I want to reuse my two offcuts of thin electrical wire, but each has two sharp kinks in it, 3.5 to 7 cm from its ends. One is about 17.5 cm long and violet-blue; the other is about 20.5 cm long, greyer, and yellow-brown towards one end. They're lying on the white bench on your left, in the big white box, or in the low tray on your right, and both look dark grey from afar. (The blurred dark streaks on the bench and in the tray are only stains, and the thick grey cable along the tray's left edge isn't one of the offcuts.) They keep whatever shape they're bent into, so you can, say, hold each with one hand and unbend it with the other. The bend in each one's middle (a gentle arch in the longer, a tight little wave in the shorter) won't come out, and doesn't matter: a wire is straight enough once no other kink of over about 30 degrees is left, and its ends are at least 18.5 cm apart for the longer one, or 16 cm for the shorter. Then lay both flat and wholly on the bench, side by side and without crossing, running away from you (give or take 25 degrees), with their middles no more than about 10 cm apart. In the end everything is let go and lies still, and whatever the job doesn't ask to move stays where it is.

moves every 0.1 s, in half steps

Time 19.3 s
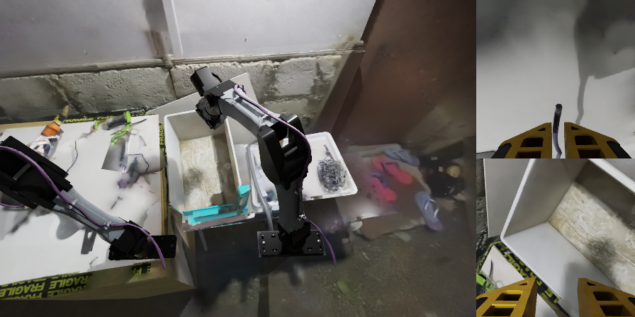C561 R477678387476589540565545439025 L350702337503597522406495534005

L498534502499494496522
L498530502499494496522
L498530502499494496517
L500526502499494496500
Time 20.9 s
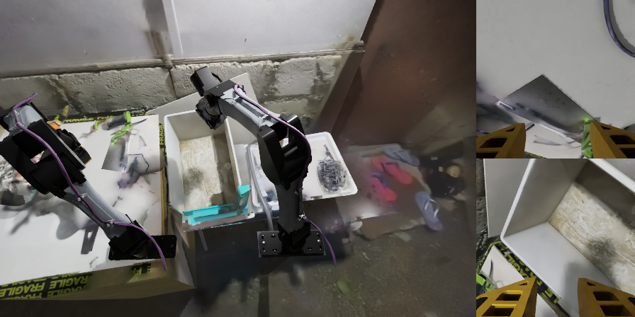C561 R477678387476589540565545439025 L377690357518598511434504575044

L647446552495608507500
L643456555500608510500
L620496547502596511500
L597530539505584509500
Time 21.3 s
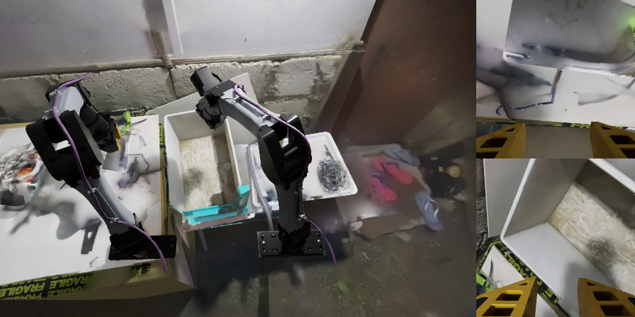C561 R477678387476589540565545439025 L402689368521598501480503598044

L546548518503554509500
L510562504501530508500
L484550497499514508500
L480532499501510508500
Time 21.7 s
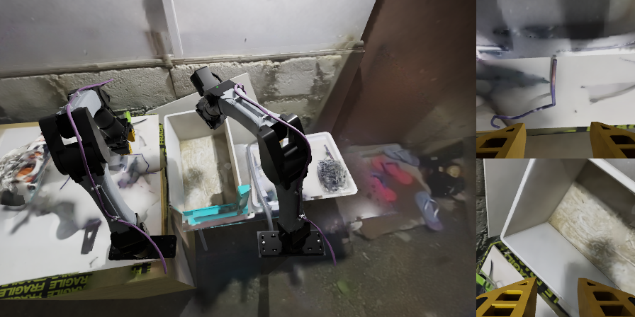C561 R477678387476589540565545439025 L408697369521598498495503600044

L482514501503508509500
L484506497501506508500
L485502493499506508500
L485500493499506508500
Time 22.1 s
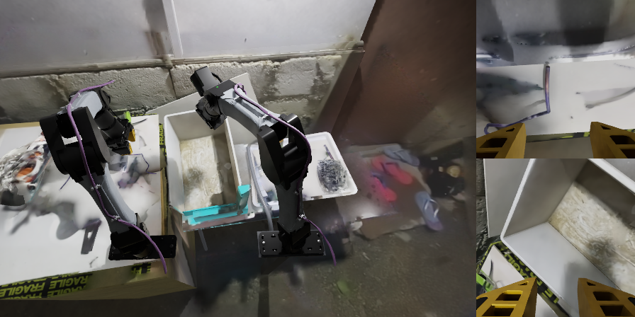C561 R477678387476589540565545439025 L407698371519598500496501600044

L487498492499506506500
L487498492497506506500
L489498492497504506500
L491496492
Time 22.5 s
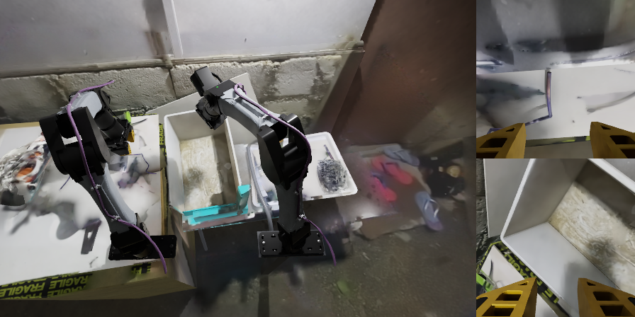C561 R477678387476589540565545439025 L406699370517599499497501600044

L495496495
L499496496
L501496496
L502496498
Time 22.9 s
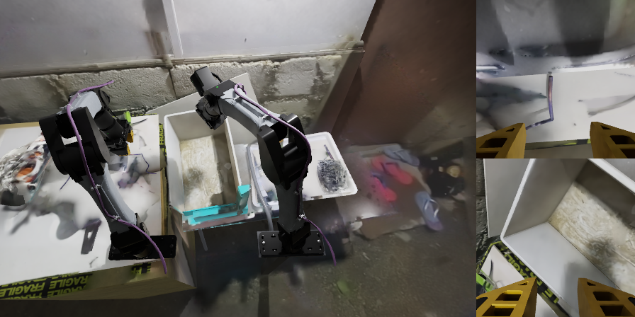C561 R477678387476589540565545439025 L405699370516599499498502600044

L502496498
L502496498
L502496498
L502496500
hold
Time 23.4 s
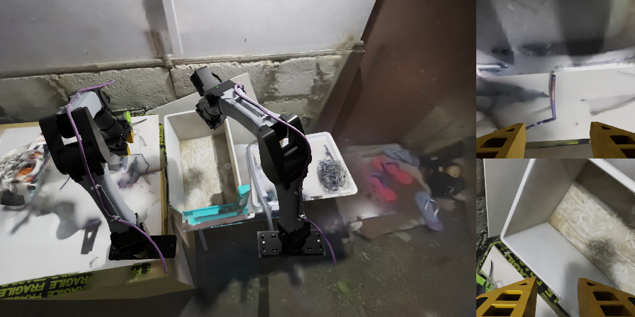C561 R477678387476589540565545439025 L405699369516599498498503600044

L500496502
L500496502
L500496502
L502504500
L502512498
L505528495
L507542493
L507548497
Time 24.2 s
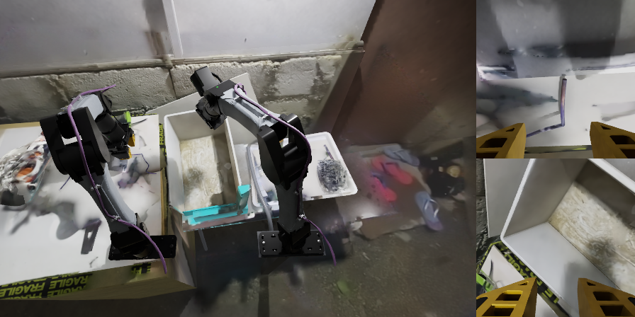C561 R477678387476589540565545439025 L406701367517598496498505600044

L505548507506500501500
L504542513508500501500
L504538513506500501500
L504534511
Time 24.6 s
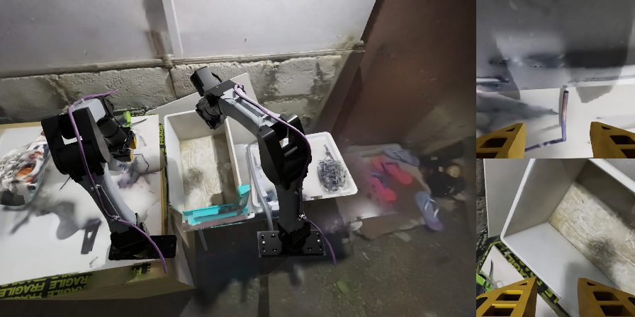C561 R477678387476589540565545439025 L406705367516599498498503600044

L505530507
L505528505
L506528501
L506526501
